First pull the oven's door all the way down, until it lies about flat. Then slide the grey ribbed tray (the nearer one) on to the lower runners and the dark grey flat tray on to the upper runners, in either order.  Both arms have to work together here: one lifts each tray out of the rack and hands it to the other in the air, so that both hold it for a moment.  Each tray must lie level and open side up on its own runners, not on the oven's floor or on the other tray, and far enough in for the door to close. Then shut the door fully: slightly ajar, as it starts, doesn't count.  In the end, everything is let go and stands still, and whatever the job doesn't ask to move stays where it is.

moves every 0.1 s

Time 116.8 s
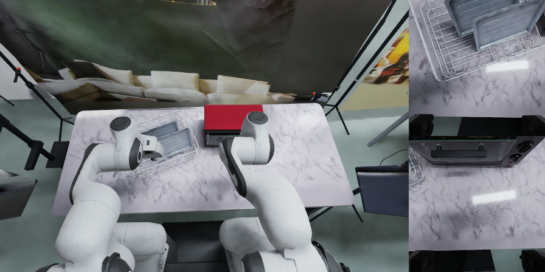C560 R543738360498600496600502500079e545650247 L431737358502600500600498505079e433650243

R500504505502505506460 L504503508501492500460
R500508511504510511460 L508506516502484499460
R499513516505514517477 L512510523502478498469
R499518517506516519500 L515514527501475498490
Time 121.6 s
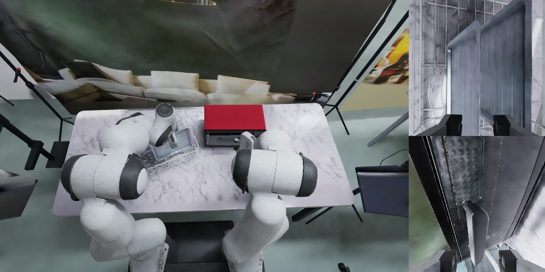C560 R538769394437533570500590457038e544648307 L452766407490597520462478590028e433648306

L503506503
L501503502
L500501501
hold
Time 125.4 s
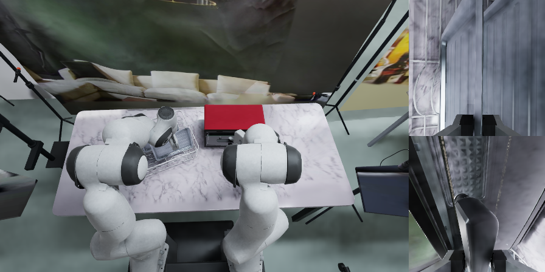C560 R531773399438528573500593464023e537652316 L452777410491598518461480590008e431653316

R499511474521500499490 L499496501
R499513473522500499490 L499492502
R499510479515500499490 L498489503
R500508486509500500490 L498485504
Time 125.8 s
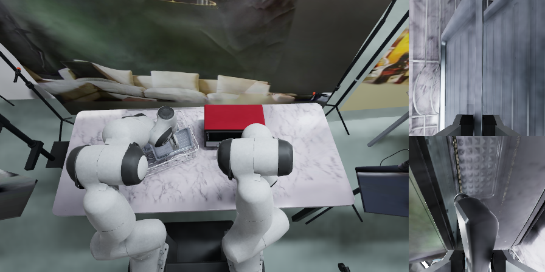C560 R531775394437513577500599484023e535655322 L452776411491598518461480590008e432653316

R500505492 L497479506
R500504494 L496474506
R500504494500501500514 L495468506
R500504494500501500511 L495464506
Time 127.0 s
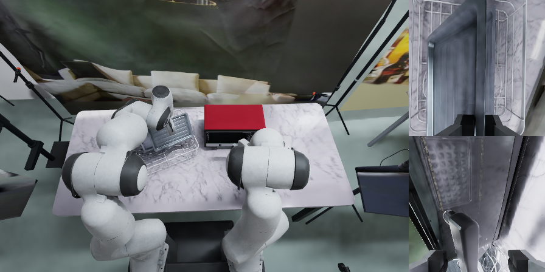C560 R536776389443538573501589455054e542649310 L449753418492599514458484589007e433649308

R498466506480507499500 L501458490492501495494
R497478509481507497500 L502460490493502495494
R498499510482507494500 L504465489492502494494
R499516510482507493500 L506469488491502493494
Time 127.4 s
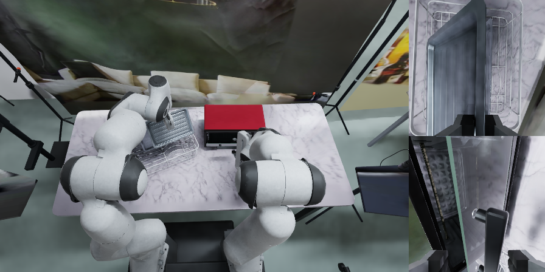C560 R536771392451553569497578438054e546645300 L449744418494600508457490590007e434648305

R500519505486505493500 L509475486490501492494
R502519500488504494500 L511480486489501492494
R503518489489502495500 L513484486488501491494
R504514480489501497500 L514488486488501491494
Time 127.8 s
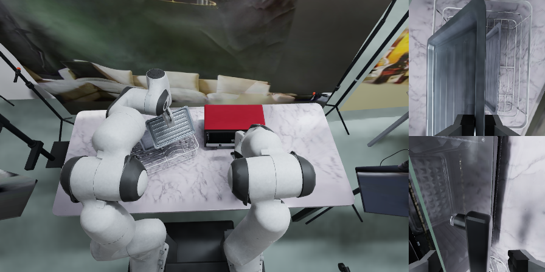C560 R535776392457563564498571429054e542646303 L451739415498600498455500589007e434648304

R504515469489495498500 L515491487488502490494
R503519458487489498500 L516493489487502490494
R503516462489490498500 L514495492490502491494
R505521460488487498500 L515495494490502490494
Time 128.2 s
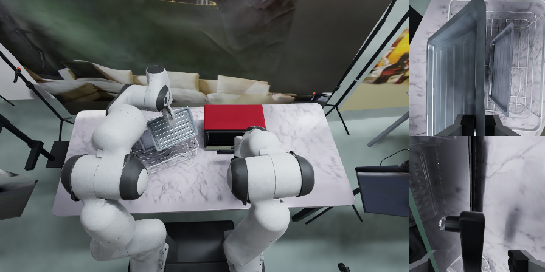C560 R535781384454570554503563422054e541647304 L453738413502599489454510588007e434648306

R506525460488484498500 L516495493490502489494
R506521467490486498500 L515495493491502490494
R507528468489485498500 L515494493491502490494
R507535469487483498500 L517493492490502490494
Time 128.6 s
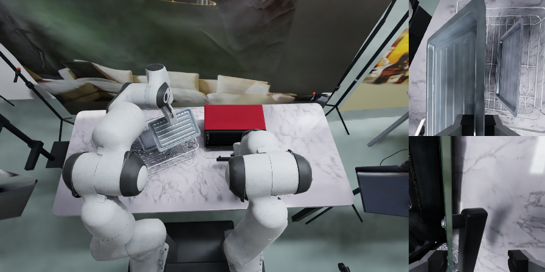C560 R535787376449576541515554417054e540648306 L455739412506598482454518587007e433649308

R506529475489485499500 L515493493491502490494
R507533479487484497500 L516492493490502490494
R508535483486482496500 L517492492489501489494
R508533490486480496500 L519492491488501488494
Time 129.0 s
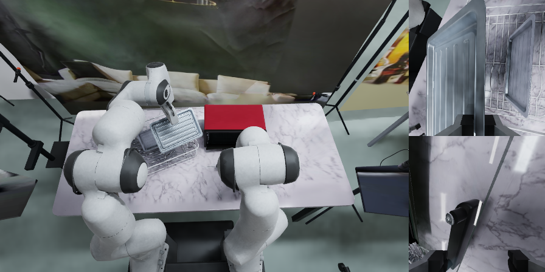C560 R536796369447581523529543414054e535651314 L457738410509596474454527584007e433651311

R508531495487478495500 L520492491488501488494
R507523499491483497500 L521491491488501487494
R506514500495489498500 L521491491488501487494
R513494502503490501500 L522490491488500488494
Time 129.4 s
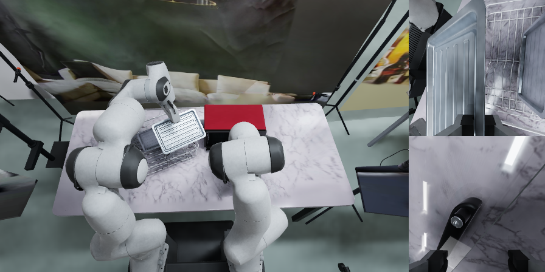C560 R537803369448585509542534416054e530656322 L461738408515592465455538581007e432652314

R521475503509487503500 L523490491488500488494
R522469503511488504500 L521490492490500489494
R525458504515487505500 L524491491491500489494
R525450503518486507500 L527491490491499490494
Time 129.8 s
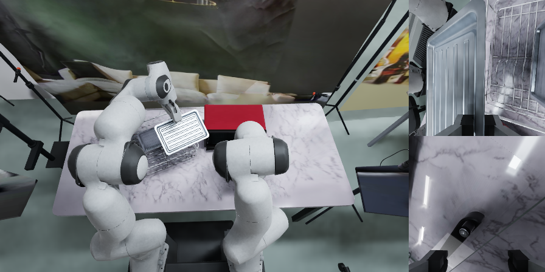C560 R543799371446584509550540423054e533655321 L464738407520589458457546577007e432654317

R519453501516487506500 L525491490492499491494
R520450499517486507500 L529491489492500491494
R520448497518485507500 L532491487492500490494
R516456494516487506500 L530491488492500491494
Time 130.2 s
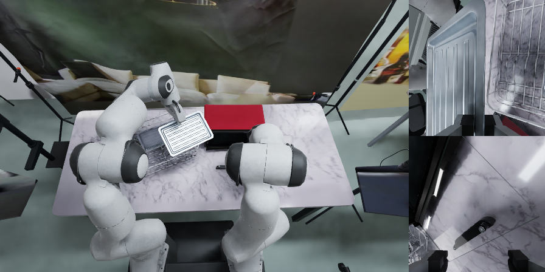C560 R550789374441580513555552435054e542650313 L469739405523585453458552574007e432655319

R516453495518486507500 L533492486492500491494
R515450496519484507500 L536492485491499491494
R511458494516486505500 L532492487493499491494
R511453498517486505480 L534492487492500491494
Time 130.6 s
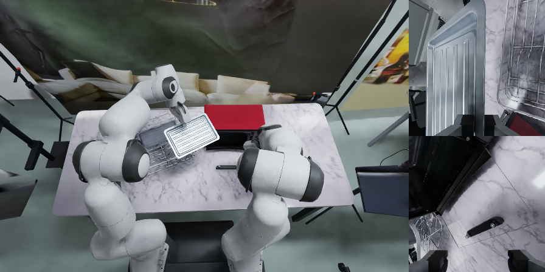C560 R554779376435574517559563449047e548647305 L475740402526582449458557571007e433656320

R511449501519485505480 L535492486492500491494
R508457500516487505494 L530491487493500491494
R508454502518486505508 L533491486492499491494
R507451503519485504500 L535491485491499491494
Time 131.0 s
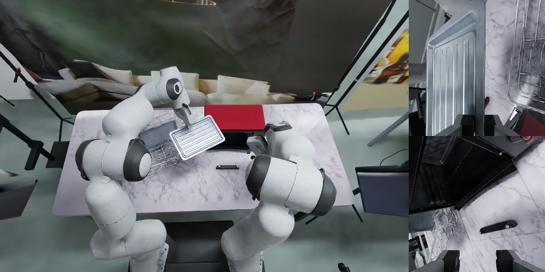C560 R555768379430568519560572464033e553645297 L482741399529579445460562568007e434657322

R506459501516487503500 L530490487492499492494
R505455502517486503500 L533490486492500491494
R504452503518485504500 L535490486492500491494
R504459500516487503500 L531489488492500491494
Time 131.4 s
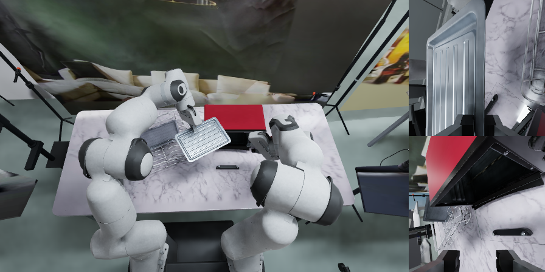C560 R554758383424562520559578481033e555645293 L488742397531575442461566564007e435658323

R506456501517486503500 L533490487492500491494
R506454501518485503500 L534490486491499491494
R506460498516487502500 L530489488492499491494
R506461498516487502500 L530489487492499491494
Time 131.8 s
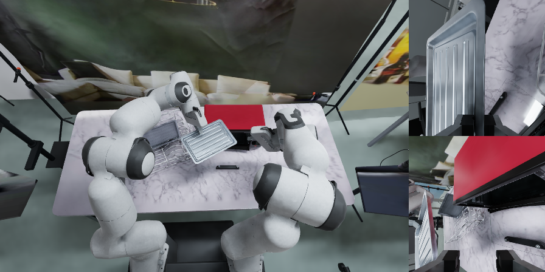C560 R553747387420556519557582498033e556645290 L495743394534571438462570560007e436659325

R504463496516488502500 L530489488492500491494
R503465495515488502500 L529488488492500491494
R504471493512490501500 L525488490493500492494
R502475492511491500500 L524487491494500492494
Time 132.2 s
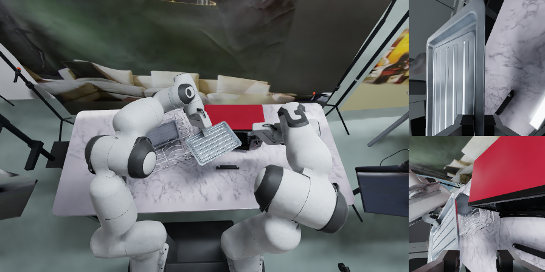C560 R552740389416551518554584511033e557644289 L500744392535568435463573557007e437660326

R501479490511491500500 L522486491494499492494
R500481489510492500500 L521486492494499492494
R499482489510492500500 L520486492495499493494
R499482489509493500500 L519486492495500493494
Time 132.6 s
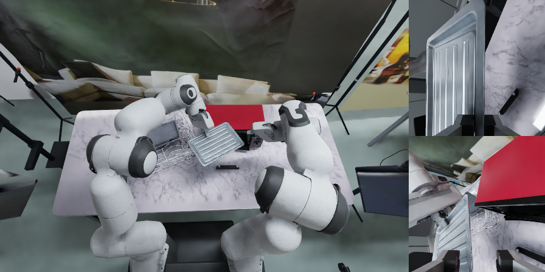C560 R551737389415549517552584518033e557644288 L502744391536566434464575555007e437661327

R499482490509493500500 L519486492495500492494
R499482490509493500500 L520486492495500492494
R500484490509494500500 L518486493495500492494
R502486489507495500500 L516486494495500493494
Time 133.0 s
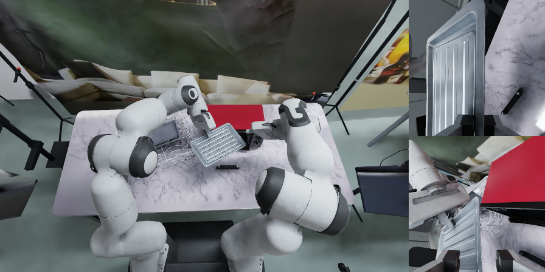C560 R549734390413548515550583524033e557644288 L505744390537565433465576554007e437661327

R503489489506496499500 L514486495496500493494
R504490489505497499500 L513485496496500493494
R504490489505497499500 L512485496496499493494
R505491489505497499500 L512484496497499493494
R505491489505497499500 L512485495497500493494
R505491489505497499500 L512485495497500494494
R505491489505497499500 L512485495497500494494
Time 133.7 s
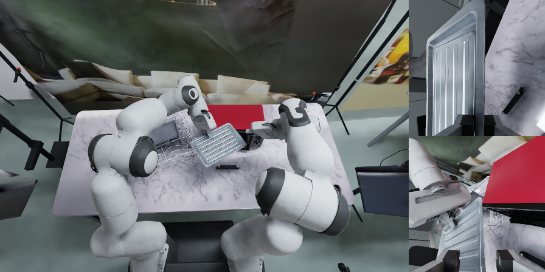C560 R549734390413547515550583526033e557644287 L505744390537564433465577554007e438661328

R505491489505497499500 L512485495497500494494
R505491489504498499500 L511485495497500493494
R505493489503498499500 L511485496497500493494
R505494489503498499500 L509487496497500494494
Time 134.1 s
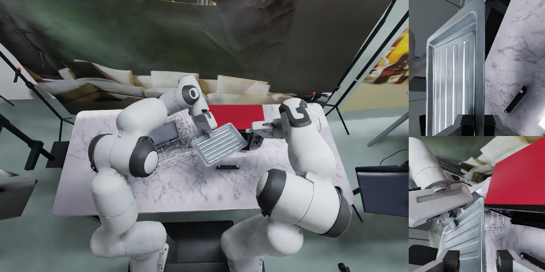C560 R549733389413547515549583527033e558644287 L506743390538563433466578553007e438661328

R505495489 L507489497498500495494
R505496489 L506490497498500495494
R505496489 L506490497498500495494
R505496489 L506490497498500495494
R505496489 L506490497498500495494
R505496489 L506490497498500495494
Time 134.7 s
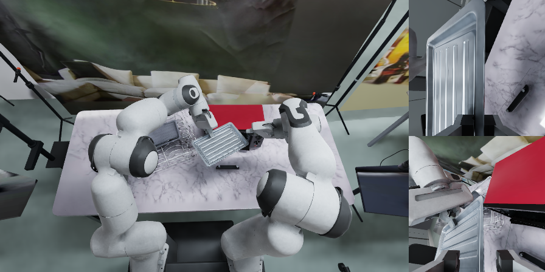C560 R550733389413548515550582528033e558644286 L507742389540562432466578552007e438661328

R504495491 L504491497498501496494
R502496492 L502494498499501497494
R500498494 L500497499
R500501496
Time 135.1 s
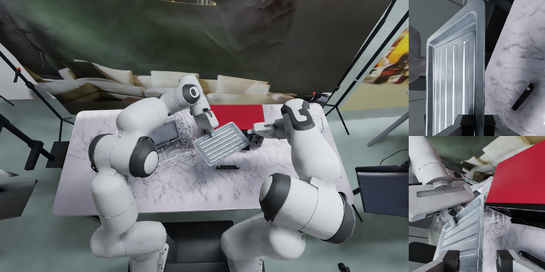C560 R550731388413547515550582530033e559644284 L508741389540561431468580551007e438661328

R500502497 L498499500
R500503498 L498499500
R500503498 L498499500
R500503498
R500502498
R501502498
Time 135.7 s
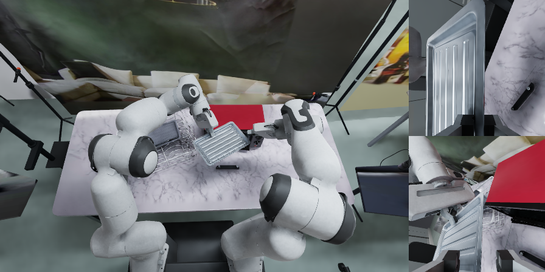C560 R550731387413547515549582530033e559644283 L508740389541560431469580551007e437661328

R501502498
R501502499
R501502499
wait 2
R502499497495501498500
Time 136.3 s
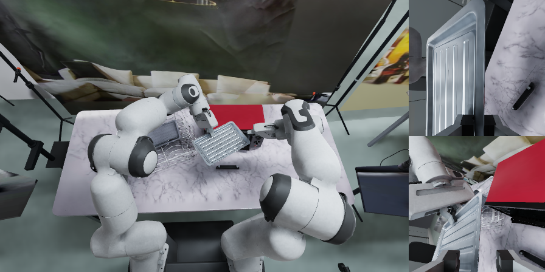C560 R550731387413547515550582530033e559644283 L508740389541560431469580552007e437661328

R503496495491502496500
R496500492492502496500
R489502492494503497500
R487504494497503498500
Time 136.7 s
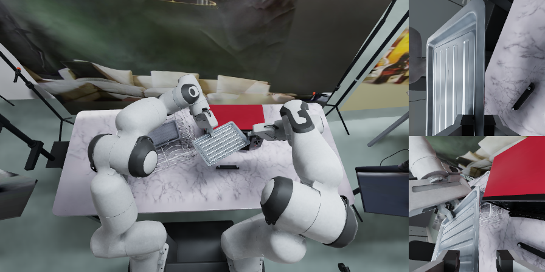C560 R550732385415551512552582526033e560644281 L508740389541560431469580551007e437661328

R486507494497502499500
R488507494498502499500
R490507496498502499500
R492505497498503499500
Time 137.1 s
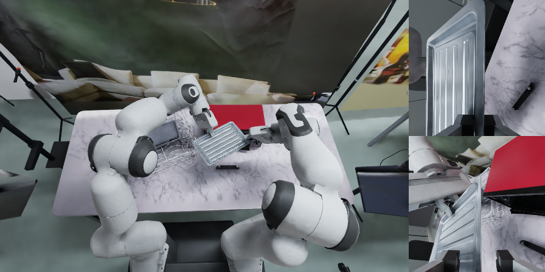C560 R547734382415551511552582525033e560645279 L508740389541560431469580551007e437661328

R492505498499503499500
R492504498
R492503499
R492503499
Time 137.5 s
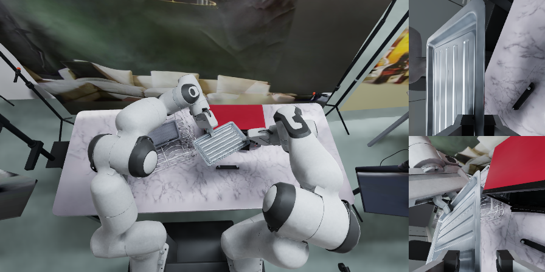C560 R545736381415551511552582525033e560645278 L508740389541560431469580551007e437661328

R493502500
R495501501
R496500502
R497499503
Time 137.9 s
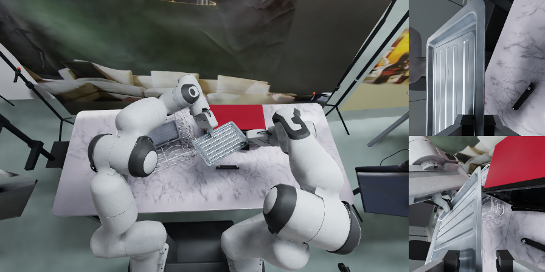C560 R544737380415551511552582525033e561645277 L508740389541560431469580551007e437661328

R498499504
R498499503
R498499503
R499499502
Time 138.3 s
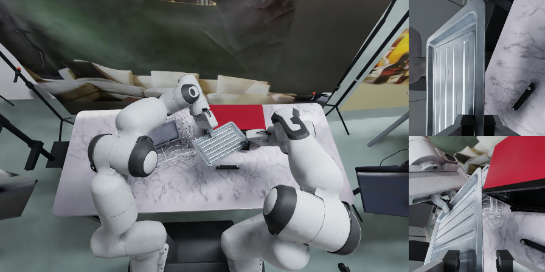C560 R544737380415552512553581525033e561645277 L508740389541560431469580551007e437661328

R499499502
R499499502498502501467
R499499503499502501467
R499499503499502501482
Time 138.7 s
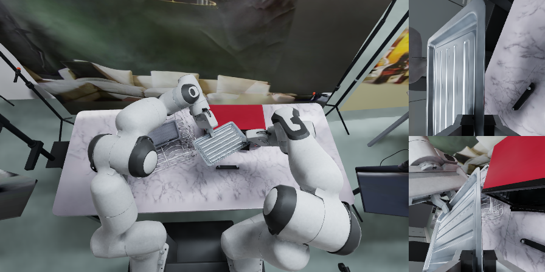C560 R544737380415552512553581524009e561645277 L508740389541560431470580551007e437661328

R499498502499501501491
R499498502499501501491
R499498502499501501491
R499498502
R499498502
R499498502
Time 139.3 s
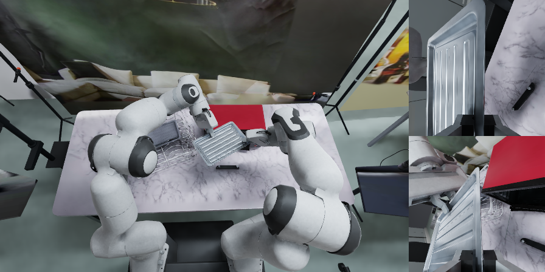C560 R544737380416552512553581523009e561645277 L508740389541560431470580551007e437661328

R499498502
R499499502
R499499502
R499499502
R499499502
R499499502 L500500500500500500534
R499499502 L500500500500500500534
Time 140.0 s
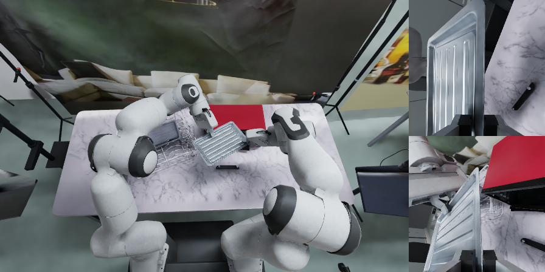C560 R544737381415552512553581523009e560645277 L508740389541560431470580551022e437661328

R499499502 L500500500500500500529
L500500500500500500508
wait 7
L494492510
L489483520
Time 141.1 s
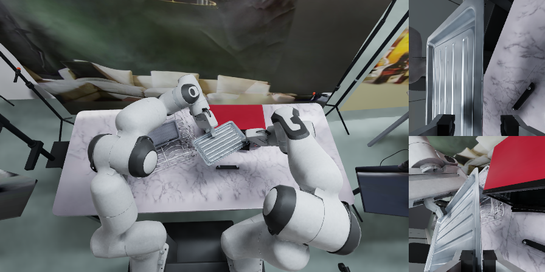C560 R544736381415551513553582523009e560645277 L508740389541560431470580551041e437661328

R505514496501506500492 L481481527503500502500
R509527491501511500492 L474482530505501503500
R511535488502513500492 L474488526505501504500
R511544483503515500492 L468499521509503507500
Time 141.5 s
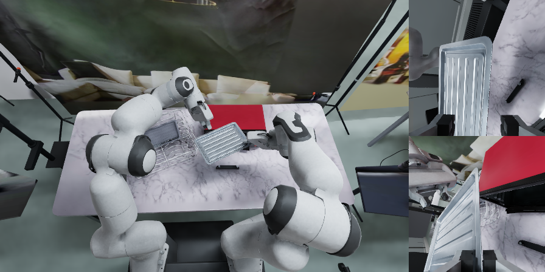C560 R546741380416550521554582518009e561645276 L502735396543562435468578554041e436661328

R511547481504516500492 L462507518513504509500
R510544482503515499492 L463509515514505510500
R510546481503515499492 L460510514517505510500
R511547481503516498492 L457512512518505511500
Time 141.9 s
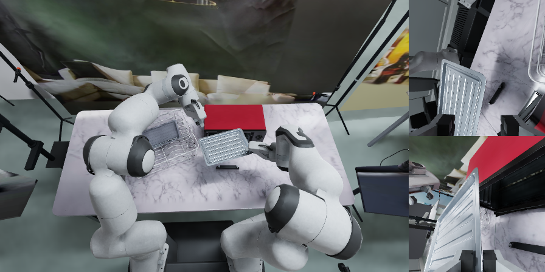C560 R550752376420548536555583511009e561645276 L493737402537573442464569563041e435660326

R510545483502515498492 L459512509517505511500
R511548482502515497492 L456512508517504511500
R511550481501515497492 L454512509518504511500
R510546483501513497492 L458511508517504511500
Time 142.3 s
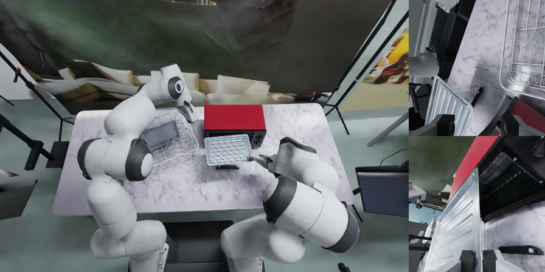C560 R554763372427545552555584504009e560645282 L482741406530584454459555573041e434657321

R508549486500511497492 L455511508518505511500
R505550491499509497492 L452512510519505512500
R502542494499505497492 L459510507516505511500
R500544500498501497492 L457510508516505511500
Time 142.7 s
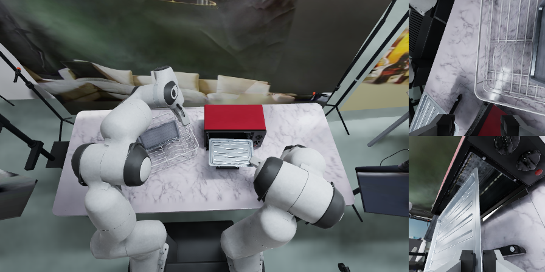C560 R556774370434544562555584499009e556646296 L471744409522592468457539581041e434653316

R499544507498498497492 L455510509517505512500
R499538510498497497492 L461509508515505511500
R498542513497496496492 L458509508516505511500
R497544514497496496492 L455509509517505512500
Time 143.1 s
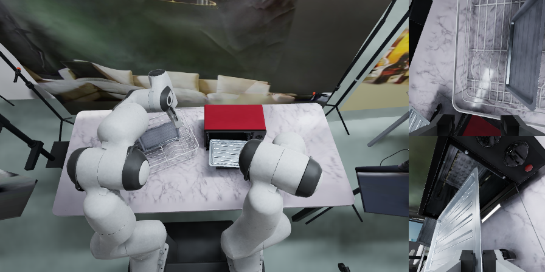C560 R557782373435544563555584498009e548651313 L460748413514597482455522587041e433651312

R497538511497496497492 L461507507515505511500
R498529505498496497492 L459508508516505511500
R500519501498497498492 L456508509517505512500
R500511499 L463507508515505511500
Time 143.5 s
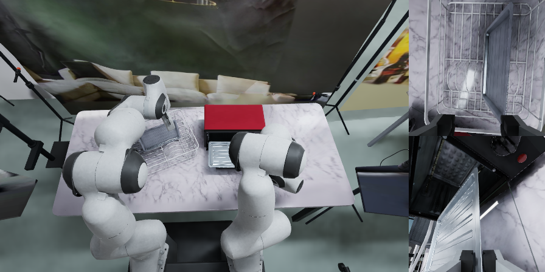C560 R556789376435546560556583497009e544656325 L449751416505600498455504589041e433650309

R499505498 L464514506515505511490
R498503497 L468518505515505511490
R497504497 L473518503514504510500
R497504497 L480520500512503509505
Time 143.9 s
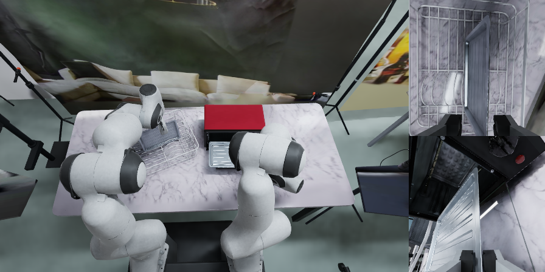C560 R557790376435547560556583497009e544657325 L440756418497599513458487590028e432650309

R497504497 L486519499510502508500
R497504497 L491517500508502507500
R497504497 L494515501507502506500
R497503497 L496514502506502505500
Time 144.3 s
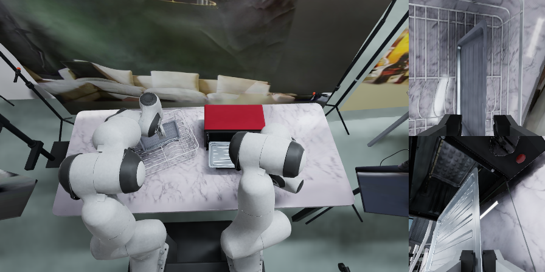C560 R556790376435546560556583498009e544657325 L437761417492598521460478589028e431650309

R498503497 L497513503505501505500
R499503497 L498514504504501504500
R499503497 L499514505504501504500
R499503497 L500515505504502504500
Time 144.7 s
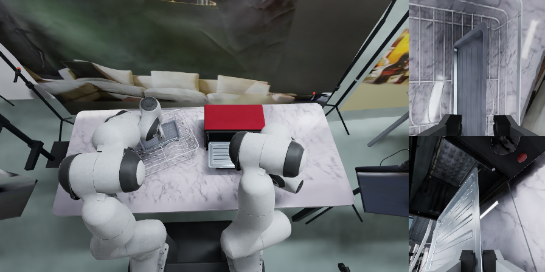C560 R556790376434546560556583498009e544657325 L435763417490596525460473588028e431650309

R499503497 L501514505503502504500
R499503498 L502511505502502503500
R499502498 L503508505501502502500
R500502498 L503506506
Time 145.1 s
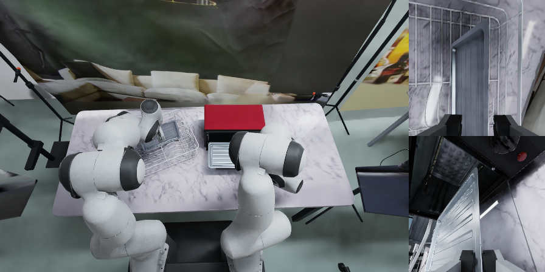C560 R556790376434546559557582498009e544657326 L435765417489596526461472588028e431650310

R500502498 L502505505
R500502498 L502505505
R500502498 L502505505
R499501498 L502505505
R499501498 L502505505
L502505505
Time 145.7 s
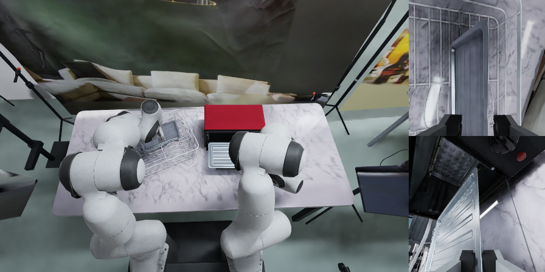C560 R556790376434547559557582498009e544657326 L435765417488596526462471588028e431650310

L502504505
L502503505
L501500505
L500499505
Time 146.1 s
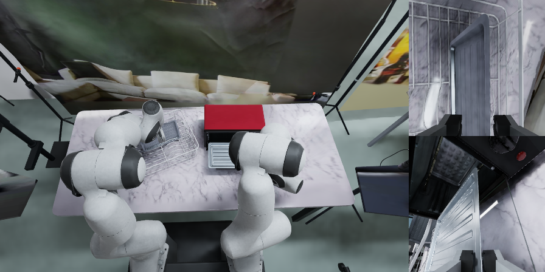C560 R556790376434547559557582498009e544657326 L436767417488596526463471588028e431651312

L499498504
L499498503
L499498503
L500498503
L500498503
L500498502
L500499502
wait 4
R500501502
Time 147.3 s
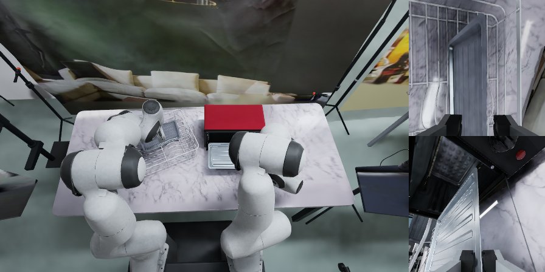C560 R556790375434547559557582498009e544657326 L436766418488596527463471588028e431651312

R501502503500500502492
R501502506
R501502508
R502503511
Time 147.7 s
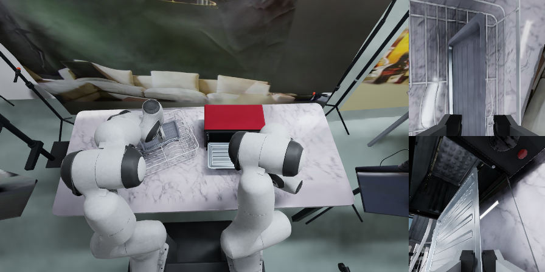C560 R555791376434546560556583498009e544657326 L436766419488596527463470588028e431651312

R503502513
R504502514
R505502514
R505502513
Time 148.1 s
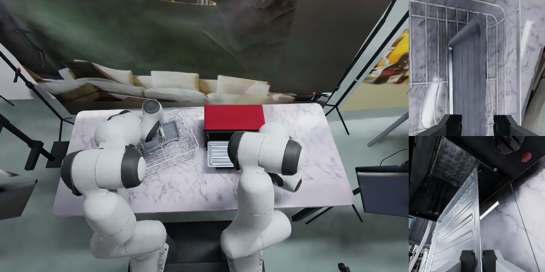C560 R555791378434546560557582499009e543658327 L436766419488596527463471588028e431651312

R504502513
R504502511
R504502510498500502492
R504501508498500502492
